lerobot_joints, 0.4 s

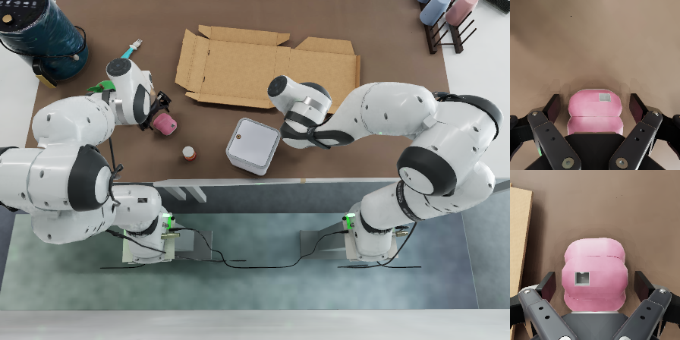R joints 13 -2 30 -144 -21 117 154, 303 -221 20, -5 -50 -86, -99 11 0, 87. L joints 0 -16 -9 -162 -10 146 -49, 361 371 15, 0 -4 -100, 77 -64 2, 87. Camera -156 16 1131, 27 0 -96, -1 -100 0
{"right_j1.pos": 13.2, "right_j2.pos": -2.0, "right_j3.pos": 29.7, "right_j4.pos": -143.9, "right_j5.pos": -21.0, "right_j6.pos": 117.2, "right_j7.pos": 153.9, "right_grip.pos": 100, "left_j1.pos": -0.5, "left_j2.pos": -16.5, "left_j3.pos": -9.0, "left_j4.pos": -162.0, "left_j5.pos": -9.6, "left_j6.pos": 146.4, "left_j7.pos": -49.2, "left_grip.pos": 100}

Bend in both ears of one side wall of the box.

{"right_j1.pos": 13.8, "right_j2.pos": -3.1, "right_j3.pos": 30.2, "right_j4.pos": -141.6, "right_j5.pos": -19.2, "right_j6.pos": 114.0, "right_j7.pos": 152.8, "right_grip.pos": 100, "left_j1.pos": -0.7, "left_j2.pos": -20.9, "left_j3.pos": -8.1, "left_j4.pos": -162.2, "left_j5.pos": -10.1, "left_j6.pos": 142.6, "left_j7.pos": -47.9, "left_grip.pos": 100}
